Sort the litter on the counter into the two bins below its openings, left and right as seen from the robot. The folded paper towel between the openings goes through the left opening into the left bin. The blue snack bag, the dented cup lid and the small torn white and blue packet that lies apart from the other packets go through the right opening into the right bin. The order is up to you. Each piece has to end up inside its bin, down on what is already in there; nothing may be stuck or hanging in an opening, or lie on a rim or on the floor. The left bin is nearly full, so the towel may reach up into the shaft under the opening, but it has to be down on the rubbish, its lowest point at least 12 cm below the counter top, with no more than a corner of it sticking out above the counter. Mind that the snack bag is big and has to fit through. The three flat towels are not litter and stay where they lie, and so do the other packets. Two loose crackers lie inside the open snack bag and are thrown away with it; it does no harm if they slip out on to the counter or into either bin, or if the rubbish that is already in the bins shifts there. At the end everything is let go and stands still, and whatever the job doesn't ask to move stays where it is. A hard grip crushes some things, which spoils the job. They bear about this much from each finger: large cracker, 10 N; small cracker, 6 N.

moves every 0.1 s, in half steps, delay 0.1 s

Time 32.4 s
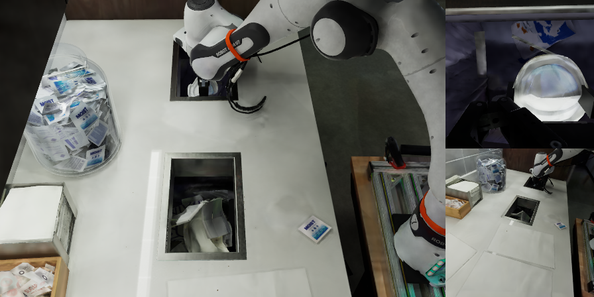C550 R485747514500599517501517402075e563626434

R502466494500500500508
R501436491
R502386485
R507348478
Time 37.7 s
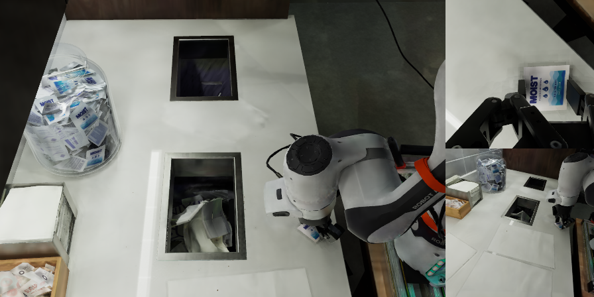C550 R549724380519596519570501428050e619576365

R512440503499500497460
R497402519500502500460
R477372535500502504490
R449386572499504509490
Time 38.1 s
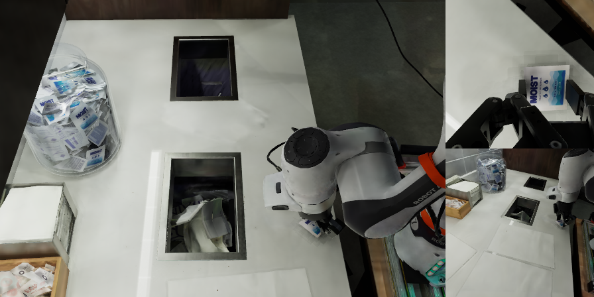C550 R549718382521596520568500426049e623576364

R430410600498508511490
R416446629499510509490
R409474646500512504490
R401494653497514505490
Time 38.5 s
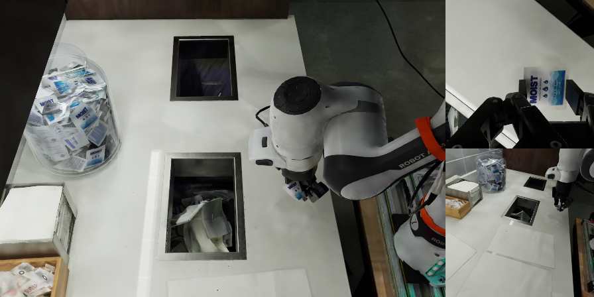C550 R538705396514597520562507422049e627577362

R394506653495514504490
R394512655495512504490
R395512658495512504490
R397512662497510505490
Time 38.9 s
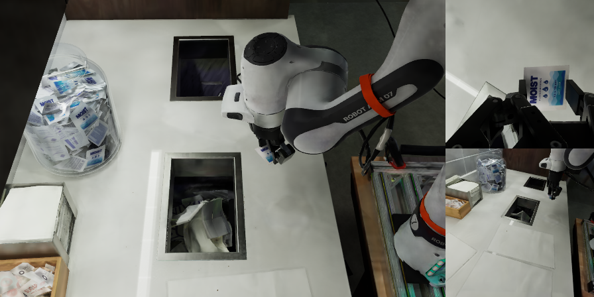C550 R524703419511598519554510416049e611575371

R402512665498510506490
R407510669498510506490
R412510672498510506490
R417508675498510506490
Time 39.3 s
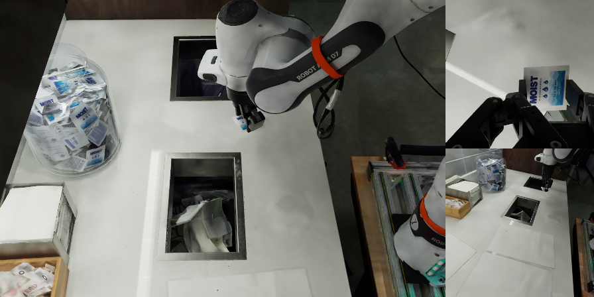C550 R511704443508598518545512412048e597577386

R420508679498508506490
R423508681500508507490
R424510679501508506490
R424510679500508504490
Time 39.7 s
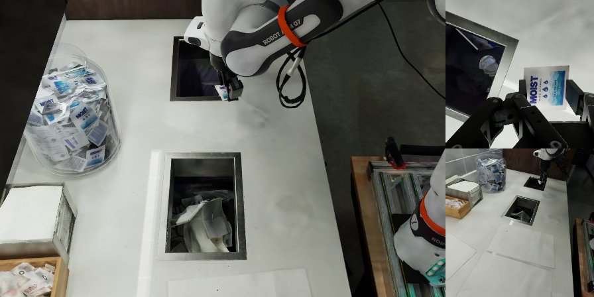C550 R501704469503598517537515408048e586583400

R425510678500508504490
R431530669498506503490
R431550660496506502490
R444588626494504501490e422614586
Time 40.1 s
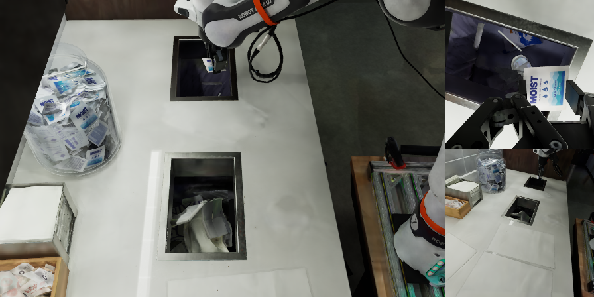C550 R492705496500598519529518406048e577593414

R453618596e427616574
R464640560
R468646539
R472642525
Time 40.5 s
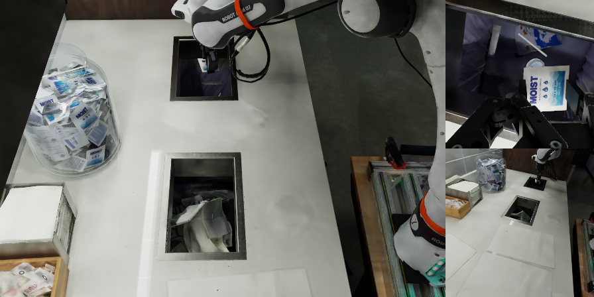C550 R488722510500599517525516405048e569608426

R479636522502494501490
R483608520503494499490
R484582518503494499490
R484544514503494499490
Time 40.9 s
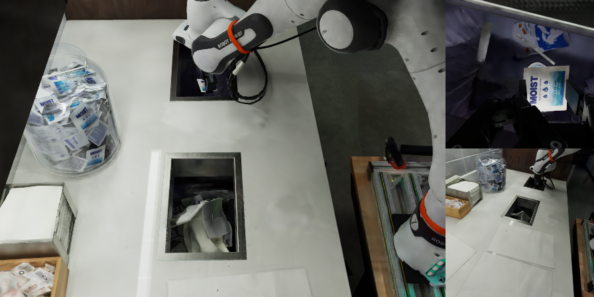C550 R487742512500599516525516405048e564620431

R484516511503494499490
R487500509504494498490
R490494505502494497490
R492494502502494497490
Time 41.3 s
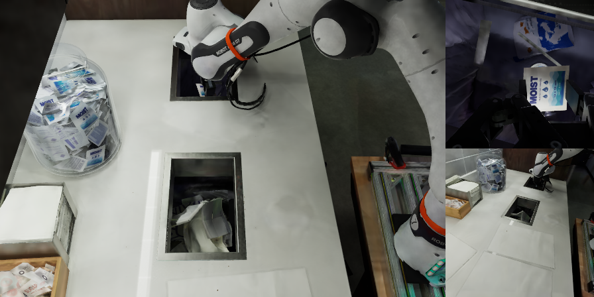C550 R486747513499599516525516405048e563624433

R496498500502494497490
R498500499500494496490
hold
hold
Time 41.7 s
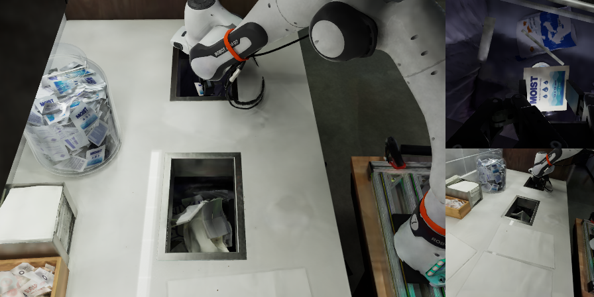C550 R485746514499598518527517405048e562624432

hold
hold
hold
hold
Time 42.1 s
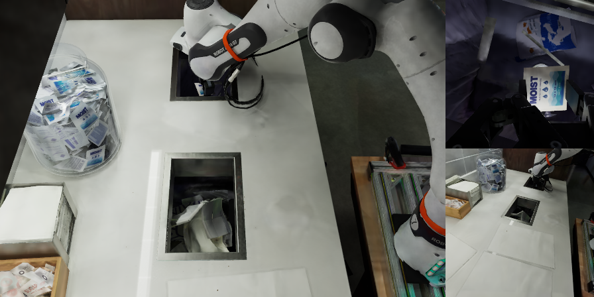C550 R485746514500598518529517406048e561625432

hold
R499498497499500502522
R499498497499500502522
R499498497499500502522
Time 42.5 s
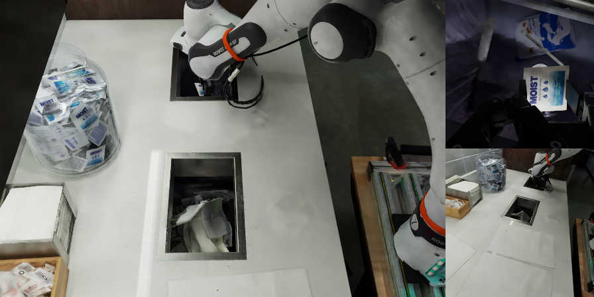C550 R485746514500599517528516406051e561625432

R501498498500500500517
R500468496500500500508
R500438493
R501386487
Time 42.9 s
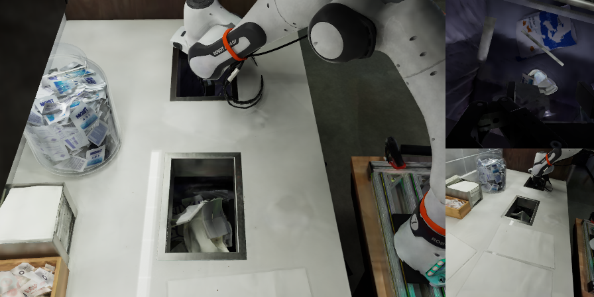C550 R485745514500598517528517406070e562624431

R504342479
R507312471
R512300463
R520312458
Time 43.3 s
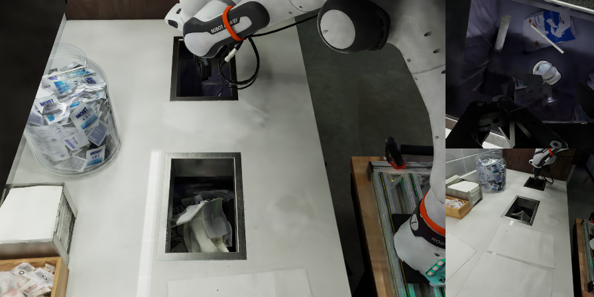C550 R483725515500598518528518406070e565615428

R522328457
R524372463
R522408469
R519454477
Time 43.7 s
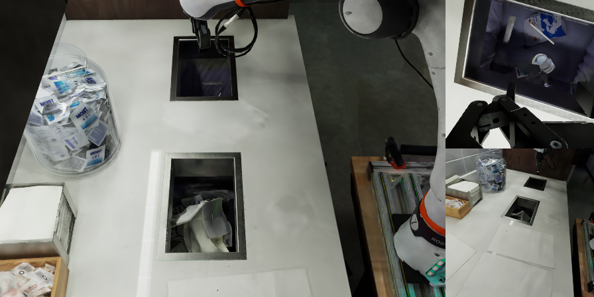C550 R483699511499598518528517406070e569604422

R517484480
R515500484
R514502485
R511500486
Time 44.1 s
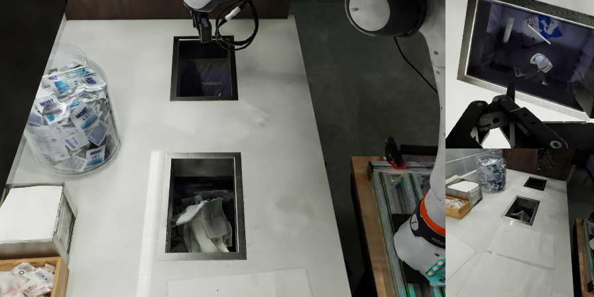C550 R484695510500598517528517406070e571602421

R510496488
R509496489
R507494493
R505494496
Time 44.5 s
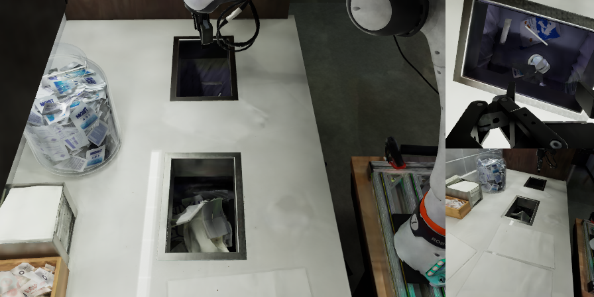C550 R485695509501599517529516406070e571601420

R502498501
hold
R498502506
R497504505
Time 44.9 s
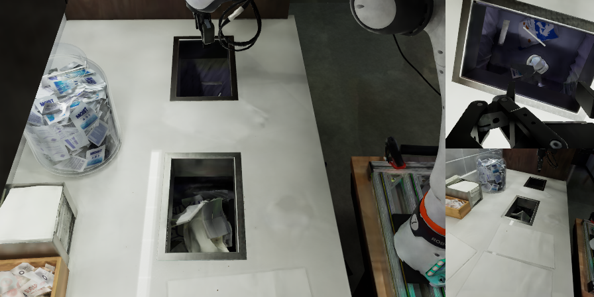C550 R486694508501599517529516405070e572600419

R495502504
R495502504
R496502502
R498502503
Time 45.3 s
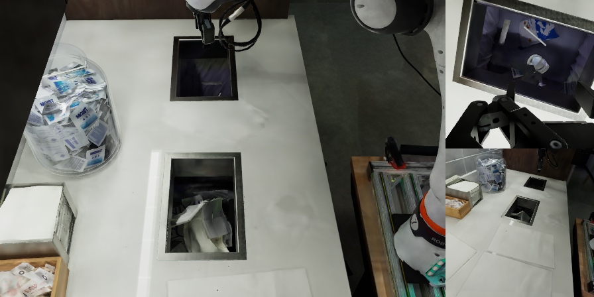C550 R486695508500599517529516406070e572600419

R498502503
R498502503
R498502503
hold
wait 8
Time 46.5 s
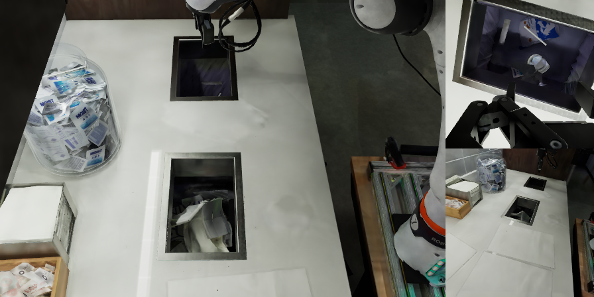C550 R485695508500599517528516405070e572600420

done
